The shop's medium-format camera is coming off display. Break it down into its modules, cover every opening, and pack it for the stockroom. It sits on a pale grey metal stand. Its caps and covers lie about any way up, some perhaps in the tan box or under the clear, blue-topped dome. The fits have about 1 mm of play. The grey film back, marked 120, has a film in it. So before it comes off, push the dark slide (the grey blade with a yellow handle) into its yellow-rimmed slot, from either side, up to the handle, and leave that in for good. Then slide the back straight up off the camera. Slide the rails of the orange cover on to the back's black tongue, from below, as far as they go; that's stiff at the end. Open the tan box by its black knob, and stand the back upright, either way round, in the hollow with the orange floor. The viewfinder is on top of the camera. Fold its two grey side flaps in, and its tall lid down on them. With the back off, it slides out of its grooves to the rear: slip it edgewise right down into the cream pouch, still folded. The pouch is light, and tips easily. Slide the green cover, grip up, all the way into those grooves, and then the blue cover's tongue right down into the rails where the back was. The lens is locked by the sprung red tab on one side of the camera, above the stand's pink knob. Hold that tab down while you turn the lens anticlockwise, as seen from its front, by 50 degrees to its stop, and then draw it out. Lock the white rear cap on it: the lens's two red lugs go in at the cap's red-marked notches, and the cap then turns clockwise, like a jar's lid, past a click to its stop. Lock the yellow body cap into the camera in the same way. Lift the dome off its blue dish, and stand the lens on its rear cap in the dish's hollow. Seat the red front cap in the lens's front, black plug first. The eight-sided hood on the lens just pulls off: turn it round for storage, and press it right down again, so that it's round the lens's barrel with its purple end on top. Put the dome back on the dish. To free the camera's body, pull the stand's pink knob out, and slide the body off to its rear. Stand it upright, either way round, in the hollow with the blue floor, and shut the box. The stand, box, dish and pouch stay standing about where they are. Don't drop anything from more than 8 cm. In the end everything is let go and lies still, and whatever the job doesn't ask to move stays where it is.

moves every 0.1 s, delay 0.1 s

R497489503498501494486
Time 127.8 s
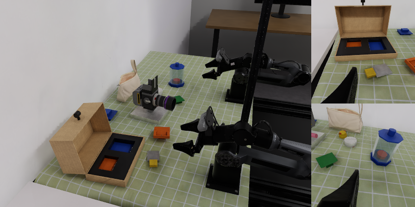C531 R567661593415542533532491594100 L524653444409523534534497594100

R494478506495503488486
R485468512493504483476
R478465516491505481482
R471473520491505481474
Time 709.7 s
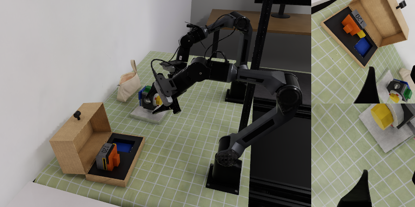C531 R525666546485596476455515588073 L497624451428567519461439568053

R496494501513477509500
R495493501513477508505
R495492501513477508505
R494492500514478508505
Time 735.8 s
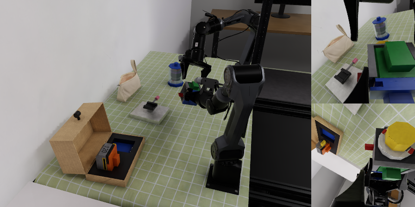C531 R547641519482575437593534515082 L547650514477519596594529517068

R507494517498499503500 L500495501502501503490
R507505510 L500495501502500503490
R506513506502498496500 L484493498502495501490
R505515505503498496500 L469491495503489500490
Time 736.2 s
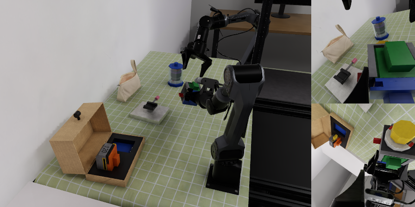C531 R547635523475570433590543512082 L547650514477519595594530516068

R504515505503499496500 L471491495503490500490
R504514505503499496500 L468489493504488500490
R504514505503499495500 L464488492504487499490
R504514505503499495500 L459488490504485499490
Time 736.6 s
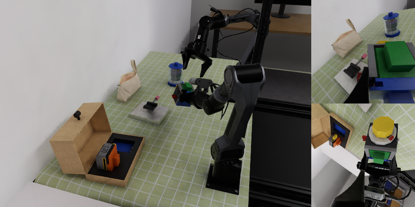C531 R547635523476570433590543512082 L538650512467520592592528527068

R504514505503499495500 L457488487504484498490
R504514505503499496500 L457489485504484498490
R503514505503499496500 L459490484504484498490
R503514505503499496500 L459490482504484498490
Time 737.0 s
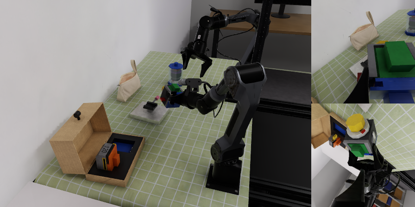C531 R547635523476570433590543512082 L524649509452520585587523544068

R504514505503499495500 L459491480504483498490
R504514505503499495500 L460492480504484498490
R504514505503499495500 L461494478504484498490
R504514505503499496500 L461495476503484498490
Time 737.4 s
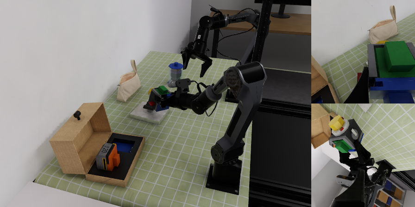C531 R547635523476570433590543512082 L513648504439521577580518558068

R503514505503499496500 L463495476503484498490
R503513504503499496500 L464497474503484498490
R502512504503499496500 L464498472503484498490
R502512504503499496500 L465499472502485498490
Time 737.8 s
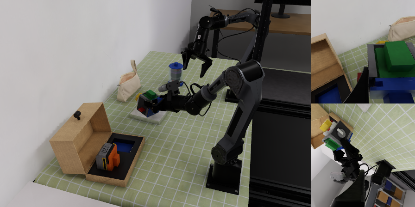C531 R547635523476570433590542512082 L500649495426523564567513573068

R502512504503499496500 L467501470502485497490
R502512504503499497500 L468503469502485497490
R502512504502499497500 L469504469502485497490
R501510504502499497500 L471506468502485496490
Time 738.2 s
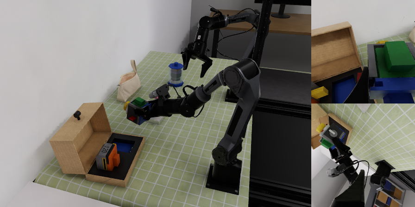C531 R548636523476571433590542513082 L489652486418527550554508584068

R501510503502499497500 L472508468501485496490
R501509502502499497500 L474509469501486496490
R501508502 L482505478500490498490
R501508502 L486505482500492499490
